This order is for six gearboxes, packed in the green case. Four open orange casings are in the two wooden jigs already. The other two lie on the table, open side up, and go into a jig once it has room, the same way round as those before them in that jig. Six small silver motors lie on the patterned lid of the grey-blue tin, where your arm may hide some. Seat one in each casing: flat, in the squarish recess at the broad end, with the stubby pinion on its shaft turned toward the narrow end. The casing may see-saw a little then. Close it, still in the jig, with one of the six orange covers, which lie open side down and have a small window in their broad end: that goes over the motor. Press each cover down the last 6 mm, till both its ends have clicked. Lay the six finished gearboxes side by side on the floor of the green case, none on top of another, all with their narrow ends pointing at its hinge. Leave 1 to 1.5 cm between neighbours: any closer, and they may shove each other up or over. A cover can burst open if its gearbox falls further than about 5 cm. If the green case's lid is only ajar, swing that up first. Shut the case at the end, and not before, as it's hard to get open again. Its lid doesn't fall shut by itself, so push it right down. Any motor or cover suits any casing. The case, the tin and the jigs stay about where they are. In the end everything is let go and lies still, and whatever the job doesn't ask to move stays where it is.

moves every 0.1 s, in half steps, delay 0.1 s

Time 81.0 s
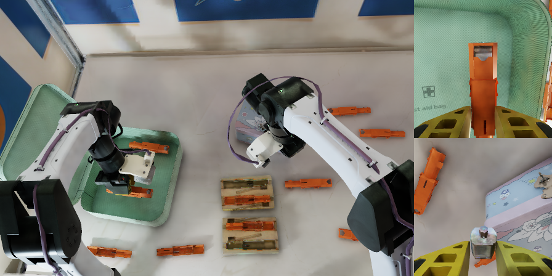C562 R530690332522597510451502587019 L428697313514593465483468407018

R441536360502566524500 L488530475484504503490
R439540364502568524500 L488516481492502503490
R437540369502568522500 L491510483494502500490
R441534386502562520500 L490510481492502501490
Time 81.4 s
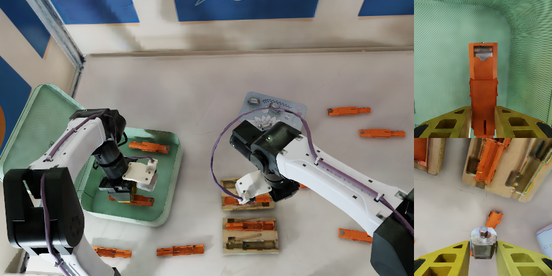C562 R523696307517598503475501597019 L427703312513591462482464408018

R446530404501558518500 L491510483492502501490
R461530439501546514500 L491506483492500501490
R473534462501536512500 L488506481492500501490
R481530485501524510500 L489502483492500501490
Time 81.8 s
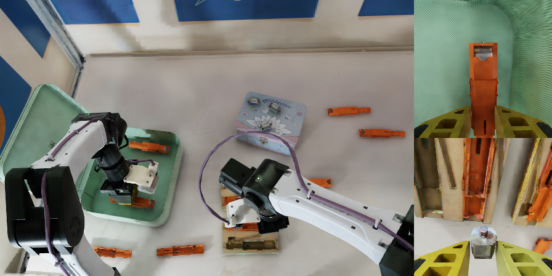C562 R517702294513599500495501600019 L427705311513591462482464408018

R484526495503516508500 L489500483492500501490
R484514499502510506500 L491498485492500501490
R486506499502506504500 L491496483490500501490
R490504497 L491494483490500501490
